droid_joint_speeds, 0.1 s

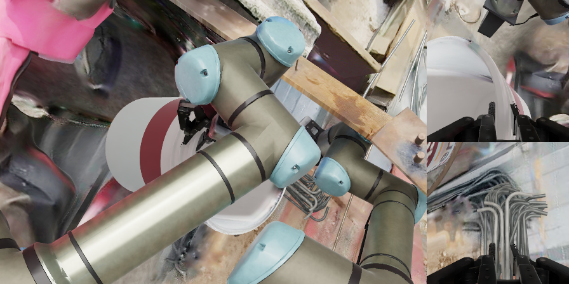R joints 90 -43 85 -122 -69 100, 654 19 36, -16 37 -92, 96 -15 -23, 21. L joints 67 -80 83 -67 -83 -45, 466 193 380, -37 30 -88, -26 87 41, 21. Camera 189 -23 1242, 32 19 -93, 52 -85 0

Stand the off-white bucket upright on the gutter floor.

[-0.01, -0.01, 0.00, 0.02, 0.00, -0.01, 0.78, 0.00, 0.00, 0.00, 0.00, 0.00, 0.00, 1.00]
